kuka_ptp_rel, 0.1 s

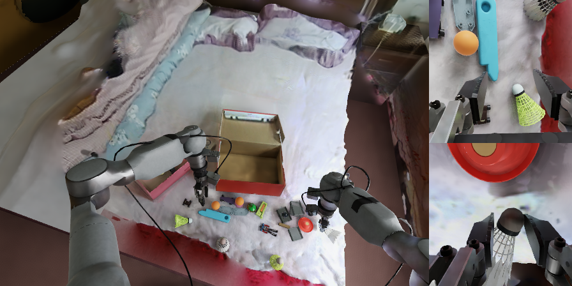R joints 6 56 -73 58 0 -35 -71, 481 -329 36, -17 -27 -95, 98 -12 -15, 32. L joints -3 -48 54 -73 -11 32 87, 411 197 146, -39 -21 -90, -91 -3 40, 46. Camera 105 58 1078, 53 16 -83, 29 -96 0

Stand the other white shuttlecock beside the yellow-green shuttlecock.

R: PTP_REL {A1 0.77, A2 0.50, A3 -1.77, A4 -0.54, A5 2.02, A6 0.28, A7 0.51}
R: GRIP(25.3)
L: PTP_REL {A1 -1.12, A2 -0.45, A3 2.37, A4 -1.30, A5 1.14, A6 2.82, A7 -0.33}
L: GRIP(45.6)
